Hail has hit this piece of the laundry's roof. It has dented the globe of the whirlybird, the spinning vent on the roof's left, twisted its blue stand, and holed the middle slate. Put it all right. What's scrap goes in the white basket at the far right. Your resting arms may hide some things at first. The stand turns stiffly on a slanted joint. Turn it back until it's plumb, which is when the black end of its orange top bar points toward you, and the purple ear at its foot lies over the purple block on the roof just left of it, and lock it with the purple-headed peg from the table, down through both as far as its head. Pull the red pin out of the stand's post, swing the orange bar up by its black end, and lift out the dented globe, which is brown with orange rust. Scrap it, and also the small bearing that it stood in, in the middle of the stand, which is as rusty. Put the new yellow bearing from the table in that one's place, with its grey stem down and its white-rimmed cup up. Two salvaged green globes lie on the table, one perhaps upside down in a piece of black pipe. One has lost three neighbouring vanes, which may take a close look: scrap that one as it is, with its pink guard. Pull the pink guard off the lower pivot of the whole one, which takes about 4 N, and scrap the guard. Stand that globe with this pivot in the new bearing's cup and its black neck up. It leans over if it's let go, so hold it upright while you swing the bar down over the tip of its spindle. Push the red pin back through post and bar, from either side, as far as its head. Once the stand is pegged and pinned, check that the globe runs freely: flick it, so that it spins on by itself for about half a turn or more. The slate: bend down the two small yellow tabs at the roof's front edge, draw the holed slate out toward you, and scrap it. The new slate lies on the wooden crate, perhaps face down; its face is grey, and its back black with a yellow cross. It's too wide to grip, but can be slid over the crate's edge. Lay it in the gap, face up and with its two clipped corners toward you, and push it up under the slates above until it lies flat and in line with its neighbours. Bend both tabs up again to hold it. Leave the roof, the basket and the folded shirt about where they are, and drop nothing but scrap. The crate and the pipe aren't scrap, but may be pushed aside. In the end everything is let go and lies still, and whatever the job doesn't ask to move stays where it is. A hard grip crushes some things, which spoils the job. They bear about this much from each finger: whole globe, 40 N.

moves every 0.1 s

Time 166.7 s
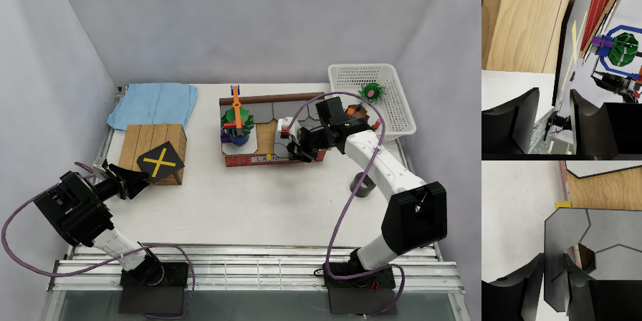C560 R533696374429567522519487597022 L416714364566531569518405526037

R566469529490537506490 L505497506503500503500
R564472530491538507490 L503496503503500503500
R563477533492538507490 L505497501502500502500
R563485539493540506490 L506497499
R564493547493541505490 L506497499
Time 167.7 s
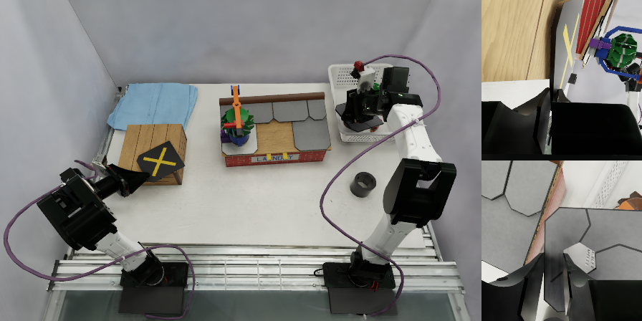C560 R578692406460567563589512544022 L416712365564530571520405522008

R557521565499544504490 L501503499498500500492
R551522557500540503490 L501503499
R546520550500536502490 L501503499
R536512538502528501490 L503489496497500499492
R528511527501521500490 L504475492496500498492
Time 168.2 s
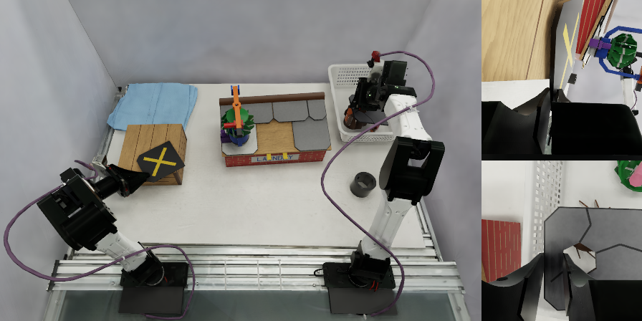C560 R594702426485568572598519502022 L416711365564530570520405522008

R521508515501514499490 L504459491497501499492
R516506508500510498490 L501447491499501501492
R513506504500507497490 L502445486503503508493
R513506502499506497490 L506448478506505513495
R512506502500506497490 L514455469511509521500
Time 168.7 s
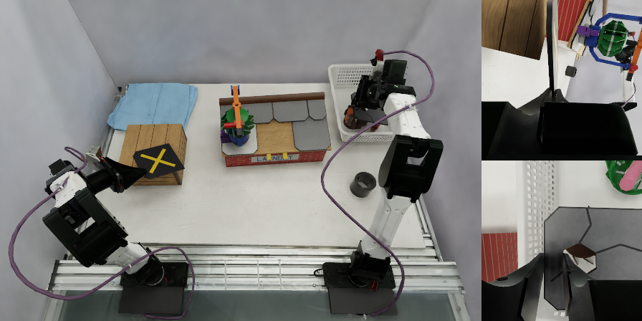C560 R595702428488567573598520497022 L419696360565536567529407522004

R512506502499506497490 L519459465517512528500
R511505502500505497490 L524467466520515532496
R508505501500503498490 L526472470521517534496
R505504500 L527477477521519533496
R502503499 L527481481520521533496
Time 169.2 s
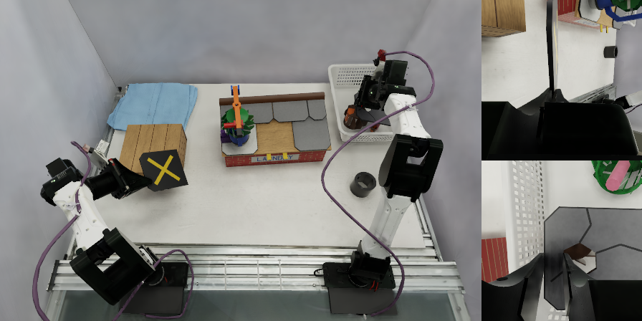C560 R599703429494568573598518492022 L429687347561548564565425494004

R500502499 L525484485520521533496
R498502499 L522485488521521533496
R498502499 L519485491522520533496
R498502499 L517485495523519533496
R498501498 L514483500525518533496
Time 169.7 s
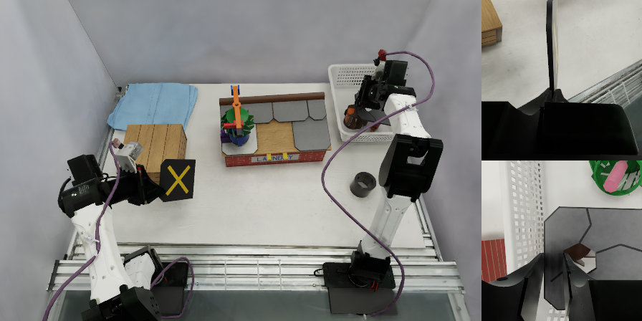C560 R599703430494567574598517492022 L440685339557558558582461458004

R498502498 L512482506527517533496
R498502497 L510478513529513532496
R498502497 L509475519531509532496
R498502497 L516469525534505529496
R498502496 L523465530536501527496
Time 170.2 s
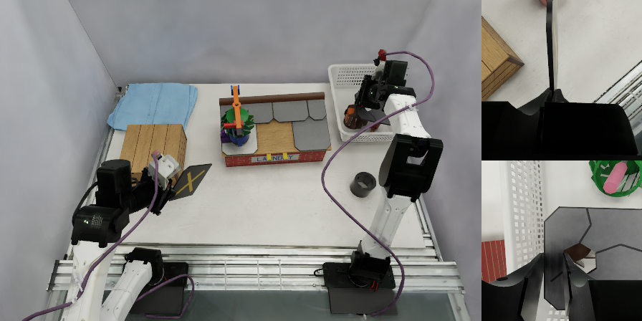C560 R599703430494567574598517492022 L449681336552560561573506432004

R498502497 L536467529534498522496
R498502496 L544470528532495518496
R498502496 L541478522525494511496
R498502496 L536484518518494506496
R498502497 L518483518513491500496
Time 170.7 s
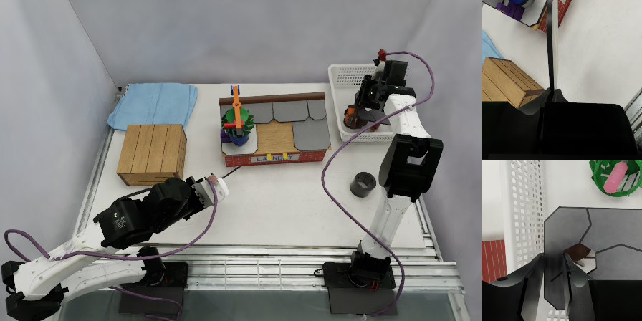C560 R599703430494567574598517492022 L469679335548557567548548426004

R499502497 L509481516509491495496
R499502497 L504479515507492492496
R499502497 L505481513506493491496
R499502497 L507482511505495491496
R499502497 L507482511505495491496
